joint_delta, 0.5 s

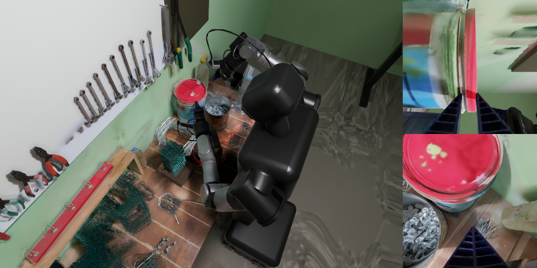R joints -13 -65 -17 -102 -78 79 -125, 437 -401 262, 54 29 -79, 65 -74 17, 0. L joints -34 3 -45 -76 -53 5 -71, 456 -223 224, 68 -73 -4, 3 -3 100, 20. Camera 41 475 1211, 25 -46 -85, -88 -48 0

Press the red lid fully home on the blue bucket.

R389518645441643478564500 L529560459412525539500499
